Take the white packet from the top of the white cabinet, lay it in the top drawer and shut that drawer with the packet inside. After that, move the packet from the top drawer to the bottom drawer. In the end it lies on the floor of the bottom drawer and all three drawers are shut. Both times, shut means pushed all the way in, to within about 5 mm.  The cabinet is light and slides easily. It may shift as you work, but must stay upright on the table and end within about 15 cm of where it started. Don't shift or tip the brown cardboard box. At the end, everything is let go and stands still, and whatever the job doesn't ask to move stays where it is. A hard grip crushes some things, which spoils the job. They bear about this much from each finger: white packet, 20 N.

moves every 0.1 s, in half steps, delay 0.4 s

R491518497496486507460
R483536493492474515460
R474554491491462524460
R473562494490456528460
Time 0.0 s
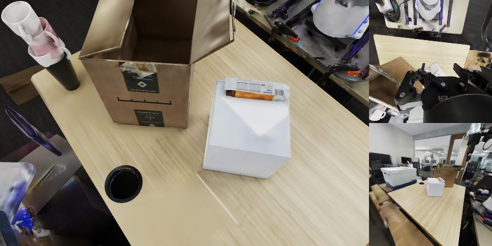C563 R569563362509600499568494427088e652492442

R474562495488454529470
R474560495486452529479
R467564489485458527489
R463572482489464524500
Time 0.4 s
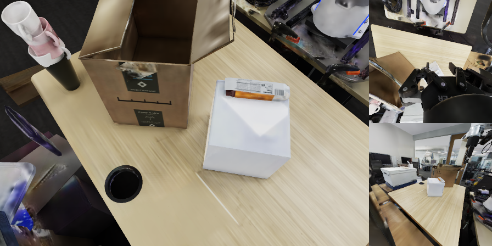C563 R567566360505600497574495433066e652492443

R464568479489470520500
R461572474493472517500
R457574469495474516500
R452578465496476516500
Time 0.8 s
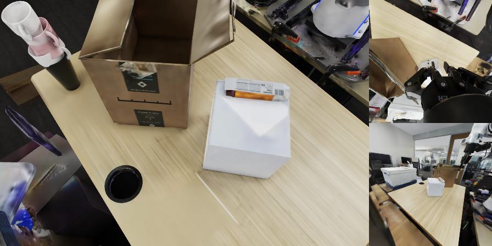C563 R562576358493599492587502451035e652494446

R462560472497482511500
R460562470497482511500
R457562467497480511500
R454568466495480512500
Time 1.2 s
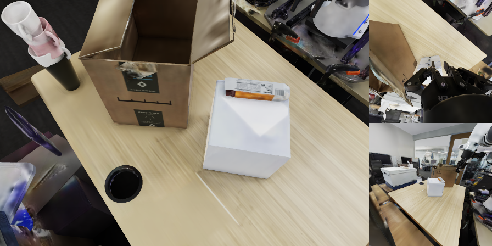C563 R556587354485598485593508464035e648491445

R462558472498482509500
R465554475498484509500
R468544476498486509500
R468538478498486509500
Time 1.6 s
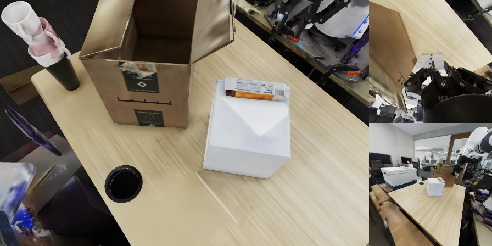C563 R551597349481596481595513471035e640487438

R471532482498488507500
R474526483498490507500
R476520484500492506500
R479516486500492506500
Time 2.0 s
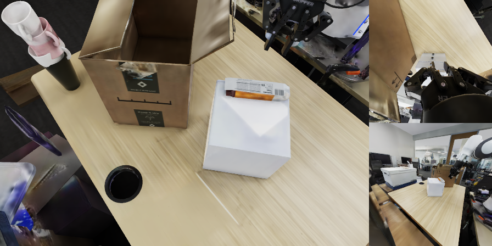C563 R547605346480596479596515477035e632484430

R479514486500492506500
R477512486499492504500
R477512486497492505500
R479506487499494504500
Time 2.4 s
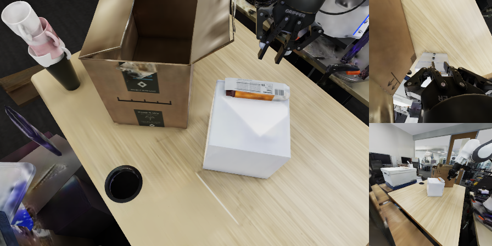C563 R545609344479595477597517480035e627483426

R482502489
R486498490
R487496491
R489494491
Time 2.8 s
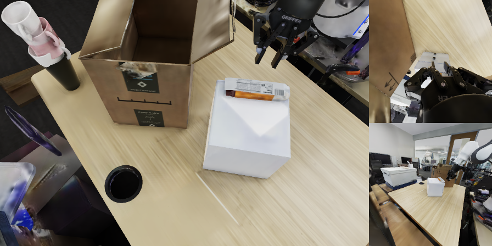C563 R544612343478595476597518483035e624483423

R489494493
R490496495
R493498496
R496500499
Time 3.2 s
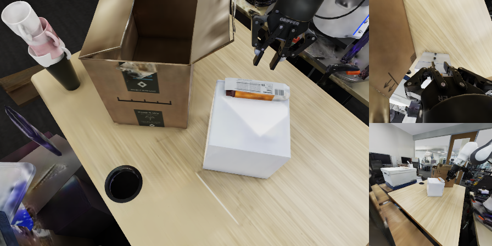C563 R543612343478595477597519483035e623483422

hold
hold
hold
hold
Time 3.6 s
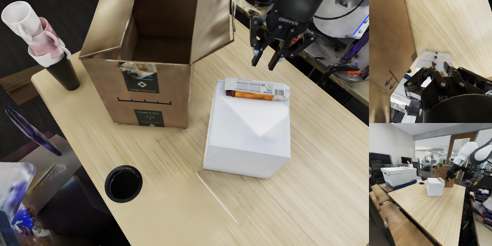C563 R542612342477594476597520484035e622483421

R490522486
R479546471
R469568459
R469570461
R473560466
R480540477
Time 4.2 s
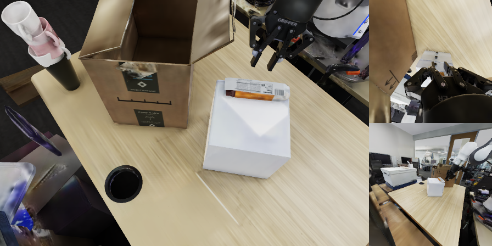C563 R542612342477594476597520485035e622483421

R487520485
R494506494
R497500497
hold
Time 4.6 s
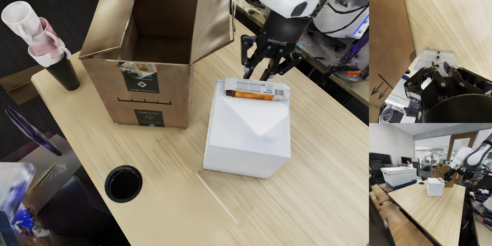C563 R538621337477594476597520485035e613484409

hold
R502498499498504499477
R502498499498502499477
R502498499498502501480
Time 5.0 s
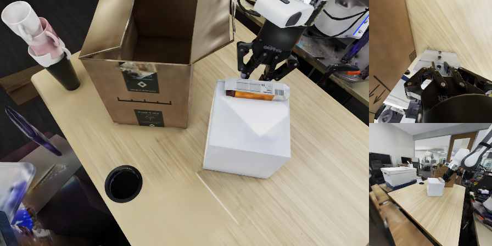C563 R537623335476594476597521486035e611484405

R502498499500500500490
hold
hold
hold
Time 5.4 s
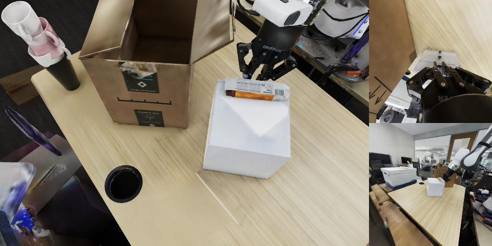C563 R537623335477594476597520484018e611484405

hold
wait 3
R511498524
R520498546504502499500
R525498576508502498500
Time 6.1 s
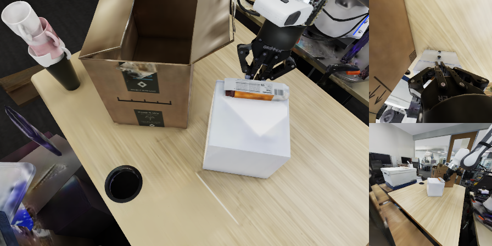C563 R537623335477594476597520484013e611484405

R530498598511504497500
R529498604515504495500
R531498610517506493500
R532498612517506493500
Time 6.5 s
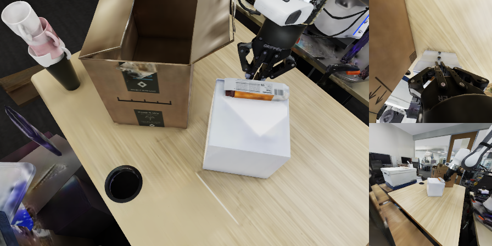C563 R537623337476594477597521485013e612484407

R532498605517506493500
R524498599513506494500
R518498593511504495500
R514498567507504496500
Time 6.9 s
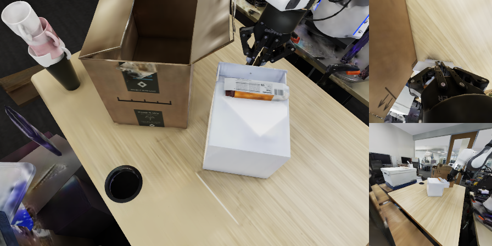C563 R539623350476596483597521485013e616483413

R511498545505502496500
R508498527
R507498517
R506498513
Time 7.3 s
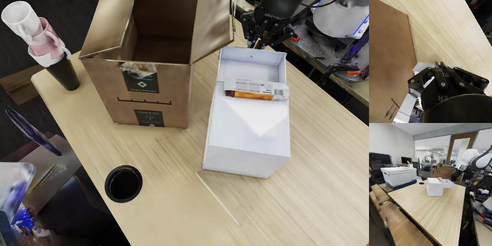C563 R541622363477597490596521484013e622482419

R506498513
R505498511501498498519
R504498507501498498519
R505498503500498500517
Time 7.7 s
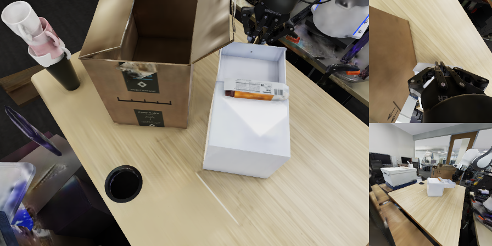C563 R542622366477597491596521483013e624483421

R504500499500500500508
R503502497
R501502498
R501502496
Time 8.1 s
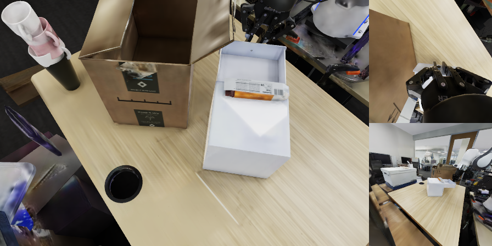C563 R542622367478597492597520484028e625483422

R499502496
R499502496
R499502496
R499502496
R510460505
R519418515498504501500
R520404511496520499500
R519402501492536500500
R514422485489548499526
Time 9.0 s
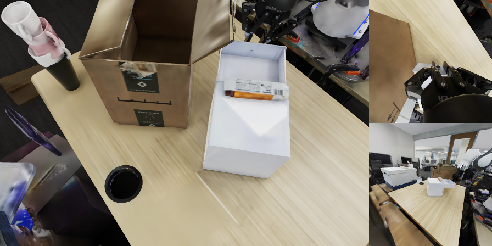C563 R543622368479597492597520484032e627483423

R509444476491554497526
R500466465490558495523
R490480455492560494514
R484488448492560494505
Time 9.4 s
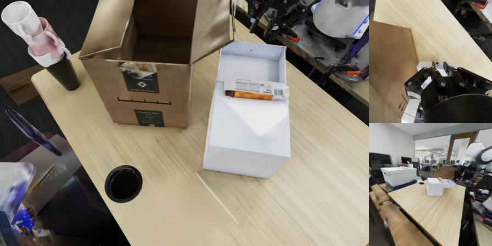C563 R545611369478597493595519475033e636485431

R479494444494560494500e456482444
R476498441493560492500
R475500439493560492500
R476500434493558492500
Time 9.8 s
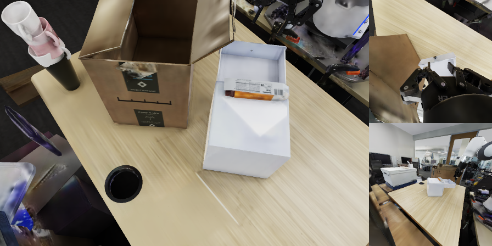C563 R546606365477597494586517453059e642486433

R478502434493558492500
R478502436493560490500
R478502436493560490500
R476502436493560490500
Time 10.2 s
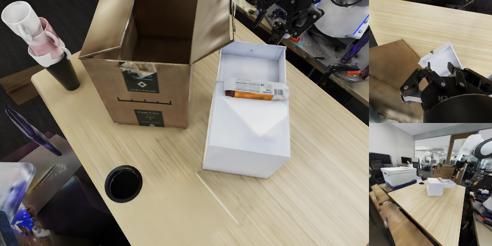C563 R544604356477597496567513427058e638484426

R476502434493560490500
R478502434493560490500
R477502432493560490500
R479502431493560490500
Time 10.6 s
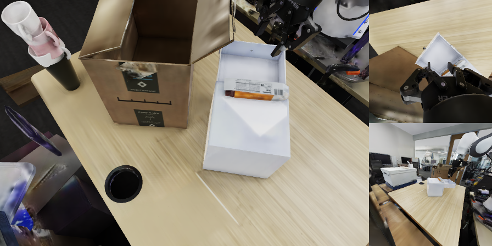C563 R543603348478598498544508411058e633483419

R480504435493556490500
R484506448495542491500
R487514456498530492500
R488520462498522492500
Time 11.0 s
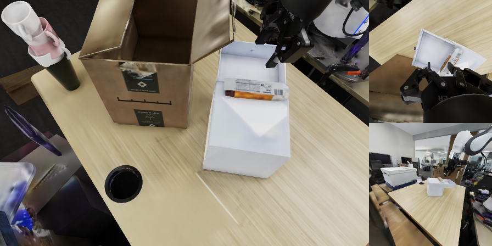C563 R540602340480598500517504402058e628483413

R490522466498518494500
R489522470500514494500
R487520472501512496500
R488518474499510496500
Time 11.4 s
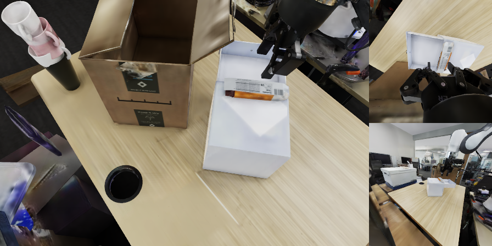C563 R539602333482598501498501400058e623483409

R486518475499510496500
R487518477499510498500
R488516481499508498500
R487512485
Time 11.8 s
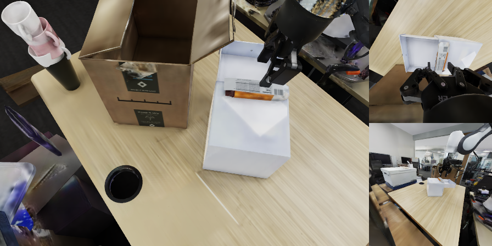C563 R539604330484599501492500400058e620483406

R488510489
R486508490
R489508491
R489508491
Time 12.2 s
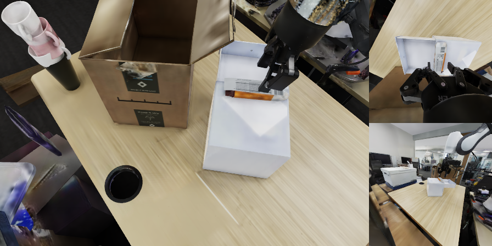C563 R539605328485599501489499401058e618483405

R489508493
R492506494
R494504495
hold
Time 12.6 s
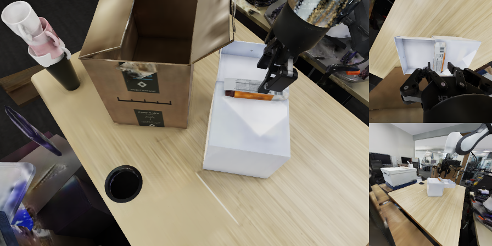C563 R538606327485599501488499401058e617484404

hold
hold
hold
hold
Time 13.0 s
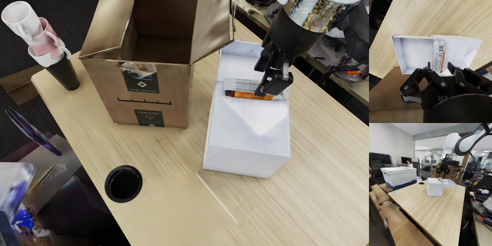C563 R537607326485599502487500401058e615484403

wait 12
R503502503
R504530501
R504558501500498500500
R504554499
R503544495
R498526492
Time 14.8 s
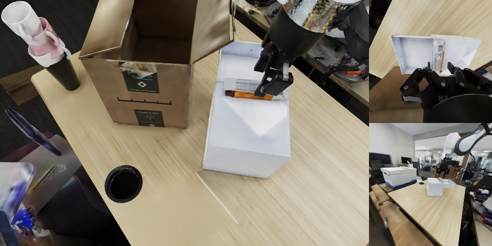C563 R537607326485599502487500401058e615484403

R495512491
R496508493
R496506493
R496506493501500498476
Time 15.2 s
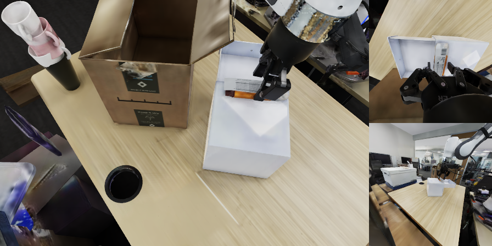C563 R538612327484599501488500401058e614484402

R496506493501500498476
R496504493502500499479
R496502495500500500489
hold
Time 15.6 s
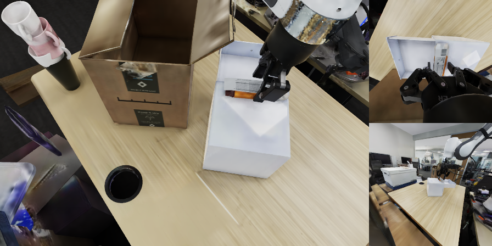C563 R538613327484599501488500401057e613485401

hold
hold
hold
hold
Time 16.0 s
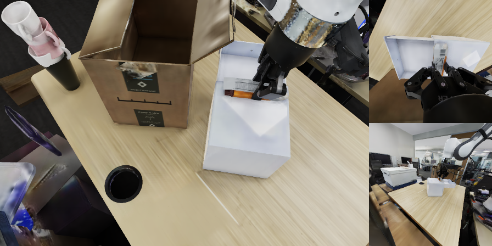C563 R537613326485599501488500401034e612485401

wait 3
R500464508
R501428516
R506434546502502499500
R511448570
R517472585499502498500
R522488573
R524496566
R523498554497500497500
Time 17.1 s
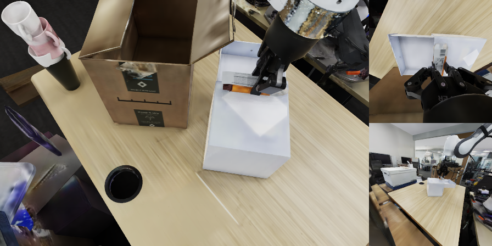C563 R536610327484599502487500401034e614484402

R519498549
R516496545
R514496538
R514494533496500501500
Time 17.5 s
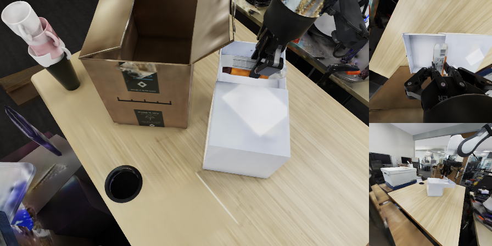C563 R536607336484599504485501401034e619483406

R513494529
R513494528
R513494528
R511494524494498502500
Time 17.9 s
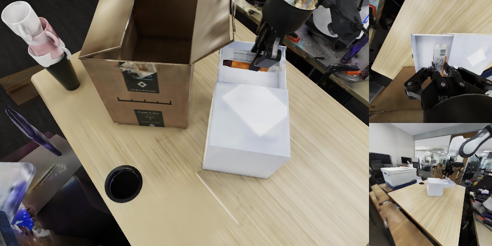C563 R537608342485599505484502401034e621483408

R510494518494498500500
R508492514494496500500
R509492510494496500500
R509492508494498500500
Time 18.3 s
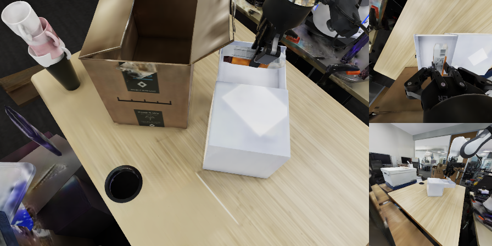C563 R538609345485599505483503402034e622483409

R511492507494498500500
R508492506
R507492504
R506496500
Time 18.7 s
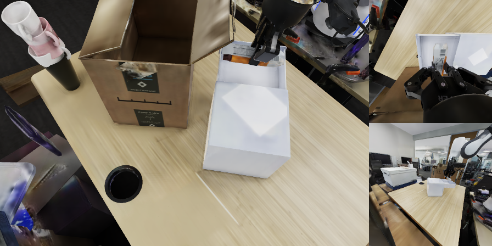C563 R538609346485599505483502401034e623483410

R506498498
R503502497
R501502496
R497502497
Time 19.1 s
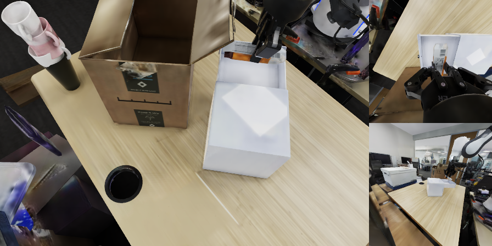C563 R538608347485599502484500401034e625483411

R497502497
R497502497
R497502497
R497502497
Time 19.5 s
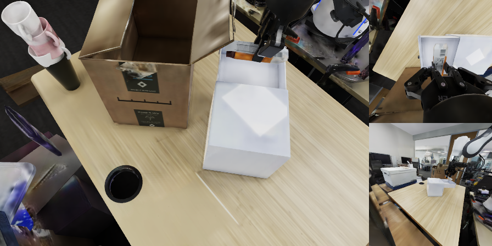C563 R539608347485599502484500401034e626483412

R497502497
R497502497
R497502497
R497502497
R497500497
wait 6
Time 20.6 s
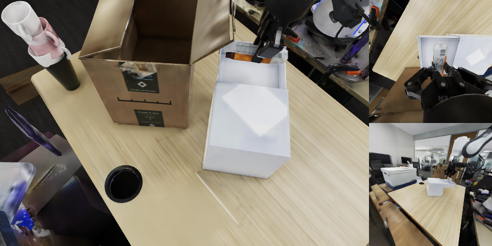C563 R539608347485599502484500401034e625483411

R502530501
R502560499
R502558501
R503578503
R501586504
R502566506
R502556508
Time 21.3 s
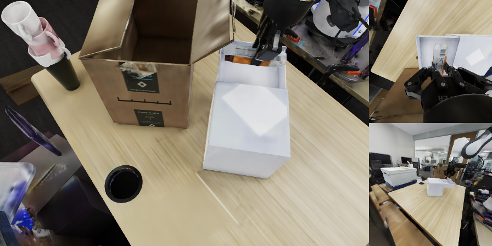C563 R539611346486599501484499401034e623483410

R500540506
R500524506
R500514506
R500506506
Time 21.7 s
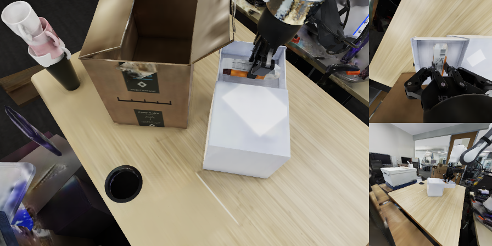C563 R539621346487599501483499401034e616483406

R500502506
R500502508502498506513
R500502508501498504513
R502502508501498504510
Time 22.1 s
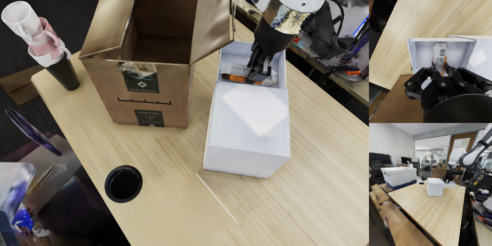C563 R539626346487599502483499401034e612484403

R504502507
R504500505
R503498503
R501496502
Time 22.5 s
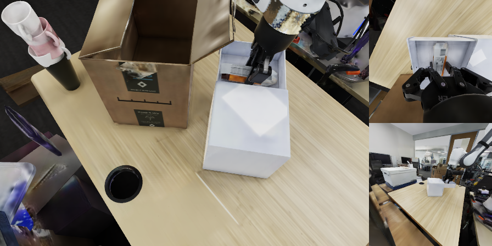C563 R539626346486599502484500401046e612484403

R501494502
R501494502
R501496502
R501496502
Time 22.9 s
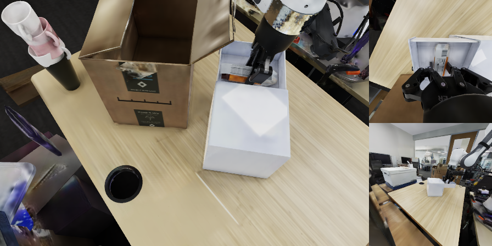C563 R539626346485599502484500401047e612484403

R501450502
R501404502
R503392511504490499485
R510394520505478496485
R516428526507464496488
R518460532506454494500
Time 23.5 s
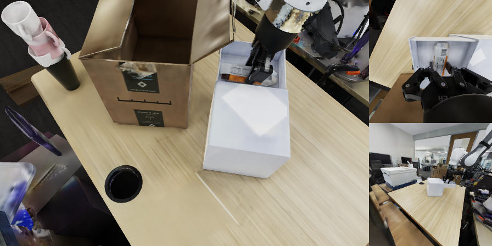C563 R538624346484599502484499401047e615484405

R522488537508448493500
R523502541508444493500
R523504541508442493500
R519502540509442495500
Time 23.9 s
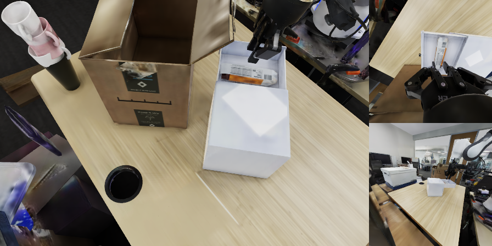C563 R537611349481598503491502400032e625483411

R517500541507442496500
R514498540508440498500
R512498540508440498500
R512498538506440500500
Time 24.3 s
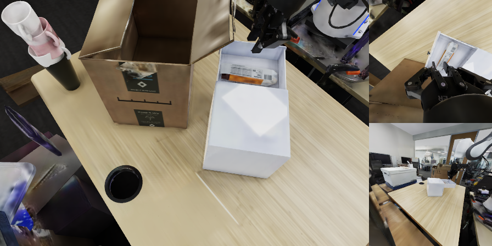C563 R539610355482598503517507402032e629483415

R512500538506440500500
R511502536506440500500
R510504533506440500500
R509508529506440500500
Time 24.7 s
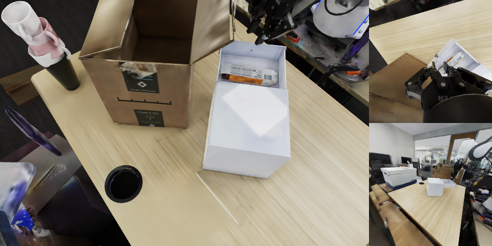C563 R541610363482598503546512412032e633483420

R507514523506440500500
R505522517506438500500
R503532510506438498500
R499540504506440498500
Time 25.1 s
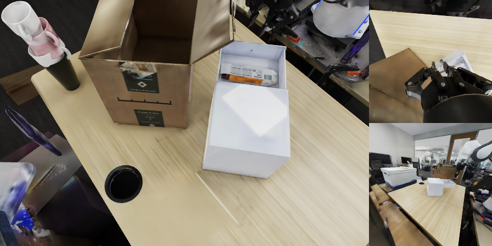C563 R542610369481598503566515426032e635484424

R498548499506440498500
R494554494508440498500
R487550464502450499500
R480544435494460502500
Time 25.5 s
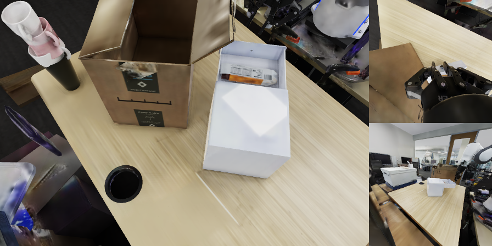C563 R543613373479598502586519452032e635484426

R473532412488472502500
R470522400485480500500
R465514400485488500500
R460510395484492501500
